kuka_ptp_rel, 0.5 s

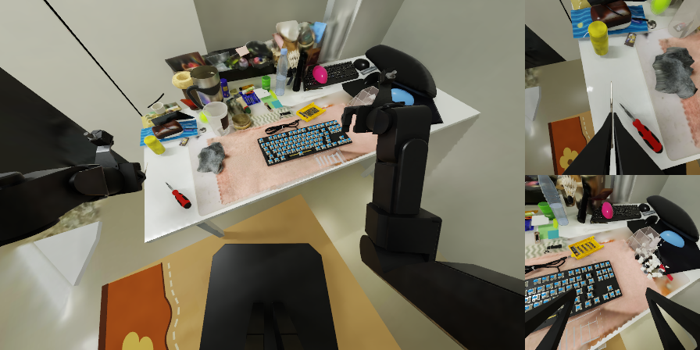R joints -18 13 -2 -113 -5 0 76, 601 -279 146, 82 -11 -56, -4 -99 13, 99. L joints 44 -81 -74 138 96 64 -19, 420 360 93, 56 8 -82, 16 -99 1, 3. Torso joints 120. Base. Camera 219 26 447, 50 0 -86, -1 -100 0

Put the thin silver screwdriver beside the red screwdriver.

L: PTP_REL {A1 -8.34, A2 -1.10, A3 -4.74, A4 0.37, A5 0.13, A6 -4.93, A7 11.44}
L: GRIP(0.0)
